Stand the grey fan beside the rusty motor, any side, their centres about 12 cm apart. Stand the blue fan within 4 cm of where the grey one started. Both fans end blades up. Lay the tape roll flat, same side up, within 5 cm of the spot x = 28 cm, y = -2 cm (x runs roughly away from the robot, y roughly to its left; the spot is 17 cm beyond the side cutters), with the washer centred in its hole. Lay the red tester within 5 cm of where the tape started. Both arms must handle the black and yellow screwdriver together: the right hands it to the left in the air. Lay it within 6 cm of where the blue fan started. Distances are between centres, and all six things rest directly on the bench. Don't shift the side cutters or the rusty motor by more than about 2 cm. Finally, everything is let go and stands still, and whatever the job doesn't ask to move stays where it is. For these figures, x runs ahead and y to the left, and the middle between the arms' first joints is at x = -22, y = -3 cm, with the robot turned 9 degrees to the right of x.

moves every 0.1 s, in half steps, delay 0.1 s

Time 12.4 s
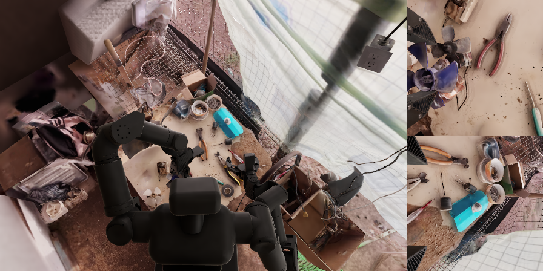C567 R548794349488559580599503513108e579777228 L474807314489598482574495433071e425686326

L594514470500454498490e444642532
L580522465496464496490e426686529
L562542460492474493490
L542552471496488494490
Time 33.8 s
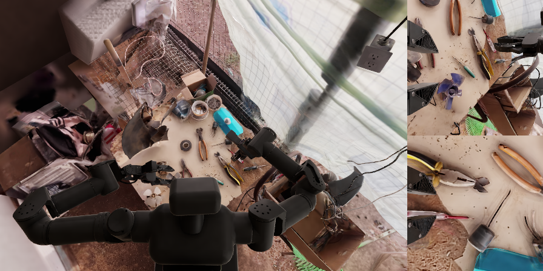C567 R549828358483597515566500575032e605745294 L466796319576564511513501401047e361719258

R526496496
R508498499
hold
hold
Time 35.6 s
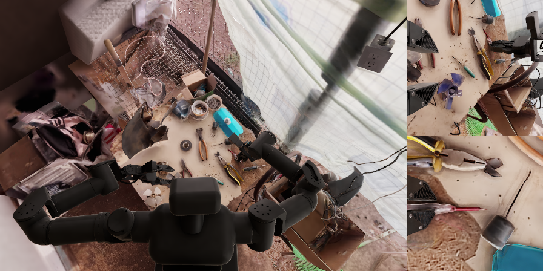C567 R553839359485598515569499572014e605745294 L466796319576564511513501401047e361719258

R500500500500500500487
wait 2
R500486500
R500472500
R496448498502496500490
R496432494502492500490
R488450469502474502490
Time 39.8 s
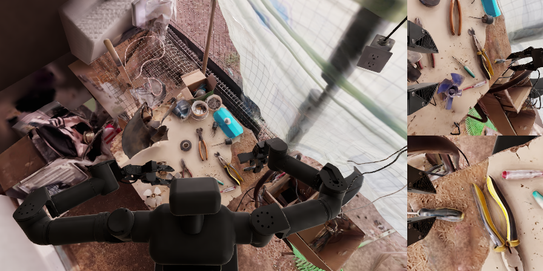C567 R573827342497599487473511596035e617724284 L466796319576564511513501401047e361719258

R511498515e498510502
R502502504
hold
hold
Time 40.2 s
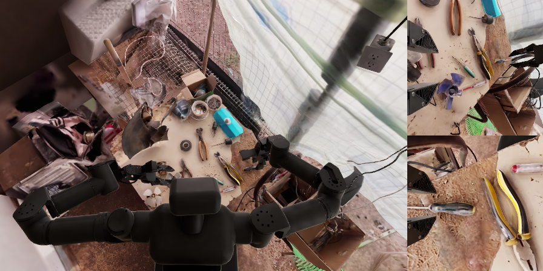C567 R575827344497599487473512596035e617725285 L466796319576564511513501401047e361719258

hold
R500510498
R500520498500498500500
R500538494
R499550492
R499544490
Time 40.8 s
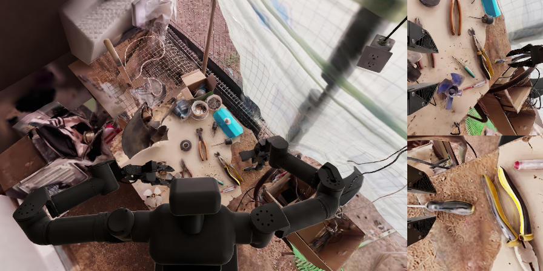C567 R575833344497599488472511595035e616727286 L466796319576564511513501401047e361719258

R499532492
R502524494
R502522494
R502514496500498500465
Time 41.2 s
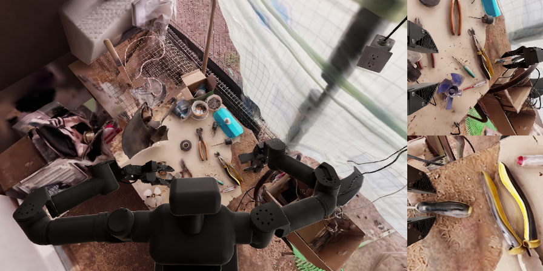C567 R575838343497599487472511595035e615729287 L466796319576564511513501401047e361719258

R500508498500498500465
R500504500500500500474
R500502500500500498482
R502502498500500498482
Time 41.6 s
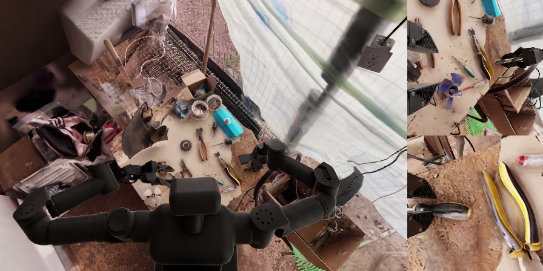C567 R574839343498599487472512595019e615729287 L466796319576564511513501401047e361719258

R502502498500500500482
hold
hold
hold
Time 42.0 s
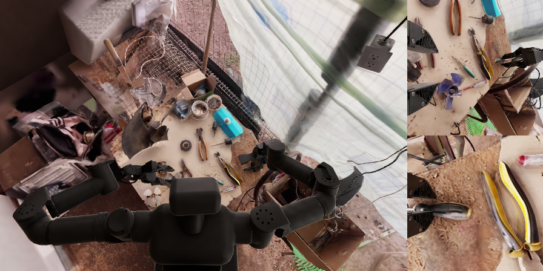C567 R574839343498599487471511595019e615729287 L466796319576564511513501401047e361719258

hold
R500488498
R500476498
R494444500
R486418503
R452422499496500500490
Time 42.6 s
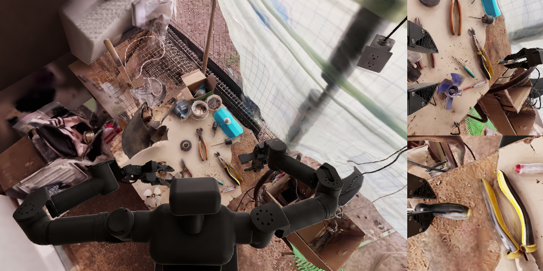C567 R574832341498599486472513595019e616727286 L466796319576564511513501401047e361719258

R421436491490502499490
R385454481486500499490
R370464478484500499490
R362470473482500499490
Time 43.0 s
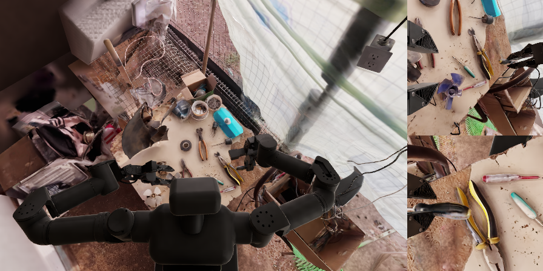C567 R559822338500597477475522594019e612727293 L466796319576564511513501401047e361719258

R366470475482500499490e423532583
R364468473482500499490e413530582
R366472473482502499490
R368472472482502497490
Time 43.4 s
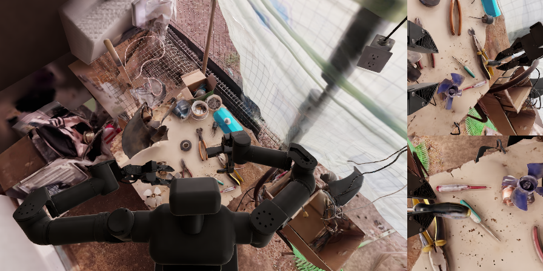C567 R529816330501592462478538590019e593733312 L466796319576564511513501401047e361719258

R368470474482502497490
R366470475482500499490
R370470474484502499490e375484552
R388474479486502499490e390476539
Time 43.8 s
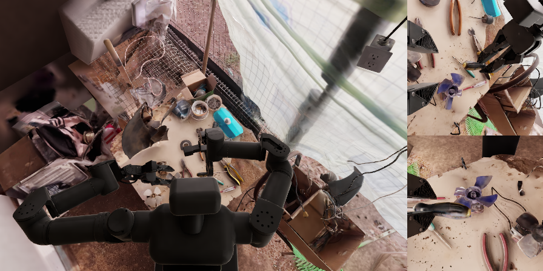C567 R503811324502586448481551584019e571735323 L466796319576564511513501401047e361719258

R409474490490500497490
R435482490490502497490
R449488489492502499490
R476492496
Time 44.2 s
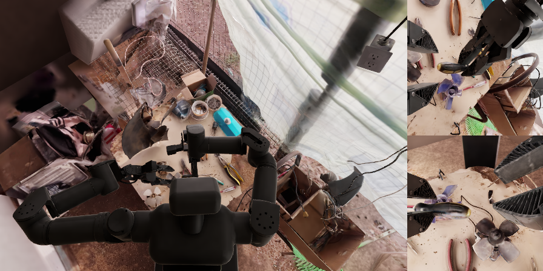C567 R489808322503582444483556581019e556733328 L466796319576564511513501401047e361719258

R490494497e492484505
R498496500e498484504
R498494506
R498496502
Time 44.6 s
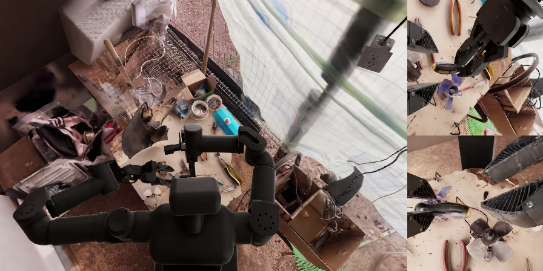C567 R487807321503582442483557580019e553731328 L466796319576564511513501401047e361719258

hold
hold
hold
L508508501
L516514501
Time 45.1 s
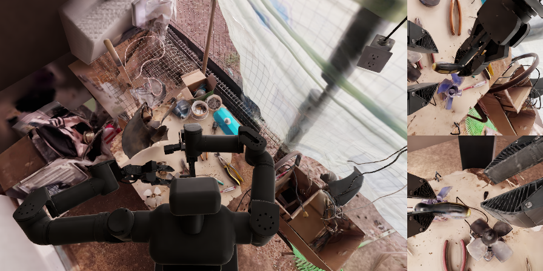C567 R487807321503582442483557580019e553731328 L466796320576564511513501401047e361719260

L530528500
L540538501498498500500
L544538499
L540536497
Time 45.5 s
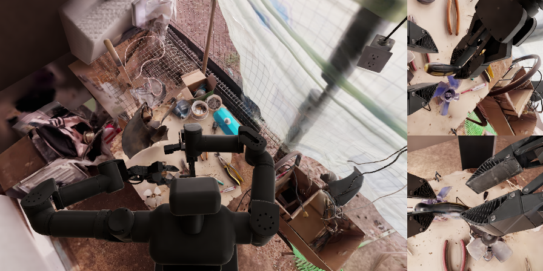C567 R487807321503582442483557580019e553731328 L473802321576563512514501401047e362721269

L528528498
L520520499
L512512499498500500463
L506506498500500500463
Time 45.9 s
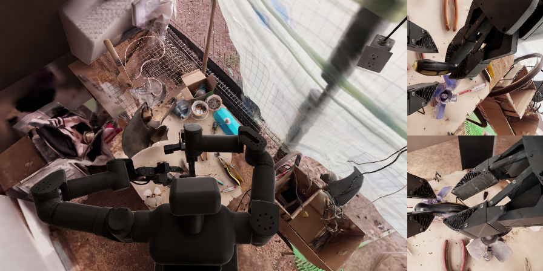C567 R487807321503582442483557580019e553731328 L478806321576564511514501401039e364723276

L500502498500500500471
L500502498500502500486
L500502498500502500486
L500502498498500500486
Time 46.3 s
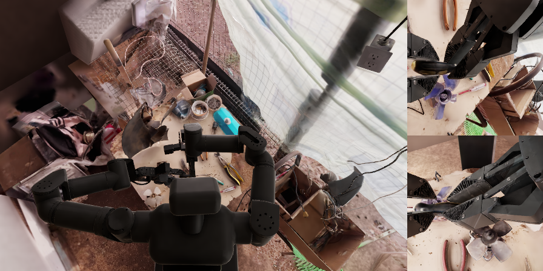C567 R487807321503582442483557580019e553731328 L478806321576564511514501401024e364723277

hold
hold
R500500500500500500524
R500498500500500500524
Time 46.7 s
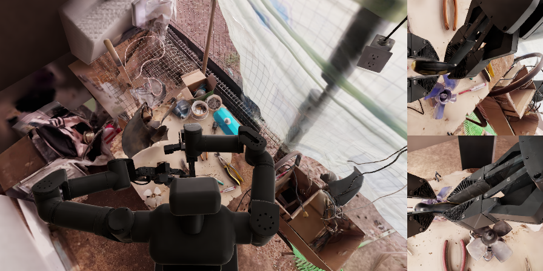C567 R487807321503582442483557580020e553731328 L478806321576564511514501401024e364723277

R505488508500500500521
R511478517500500500509
R536462534e529446508
R557452544e545430507
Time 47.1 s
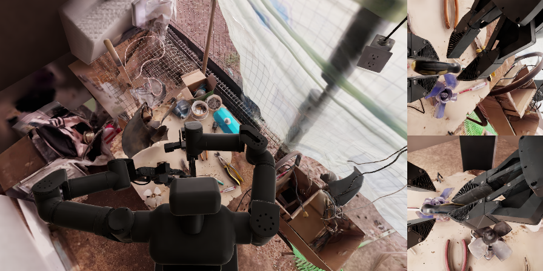C567 R489803323503581442482558580042e555728329 L478807321576564511514500401024e364723277

R585464551 L486496499502502500490
R600480534 L474494496
R581492519 L437492492500506502490
R551496511 L411488486500512502490
